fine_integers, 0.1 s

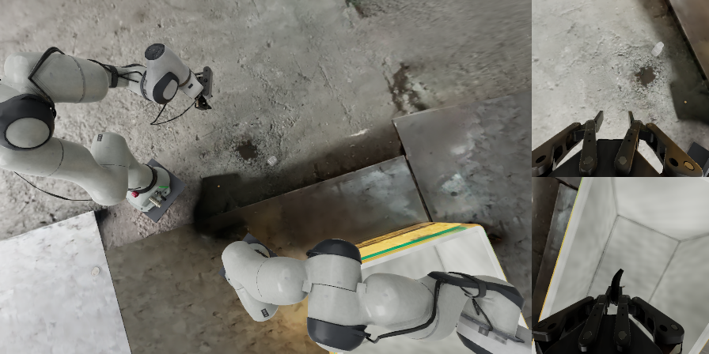R 323 -879 392, 3 2 -100, -22 -97 -3, 17. L 450 291 276, 15 -21 -97, -82 -58 0, 54. Camera 199 -219 1274, 13 9 -99, 60 -80 0
32319,-87919,39246,-30986,3537,-483,1741,45031,29110,27649,26636,-13825,3518,5410

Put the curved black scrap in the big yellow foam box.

32187,-94332,31516,-31102,3852,37,40,45019,29091,27649,26647,-13826,3507,5384
